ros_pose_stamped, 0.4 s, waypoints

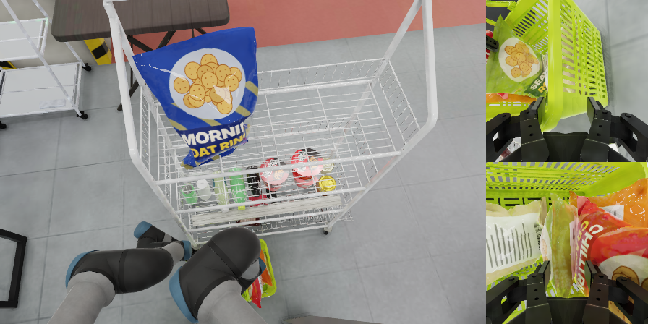R 268 19 225, 0 -39 -92, 1 -92 39, 42. L 384 191 163, -43 -63 -64, 0 71 -70, 50. Camera 152 1 1651, 42 -7 -91, -15 -99 1
right_pose: {position: {x: 0.2675, y: 0.0189, z: 0.2251}, orientation: {x: 0.980, y: 0.005, z: -0.003, w: 0.201}}
right_gripper: {position: 0.0423}
left_pose: {position: {x: 0.3837, y: 0.1909, z: 0.1626}, orientation: {x: -0.081, y: -0.903, z: 0.369, w: 0.205}}
left_gripper: {position: 0.0503}

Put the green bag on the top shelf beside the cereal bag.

right_pose: {position: {x: 0.2676, y: 0.0230, z: 0.2119}, orientation: {x: 0.971, y: 0.018, z: 0.004, w: 0.238}}
right_gripper: {position: 0.0426}
left_pose: {position: {x: 0.3839, y: 0.1912, z: 0.1625}, orientation: {x: -0.081, y: -0.903, z: 0.368, w: 0.204}}
left_gripper: {position: 0.0500}
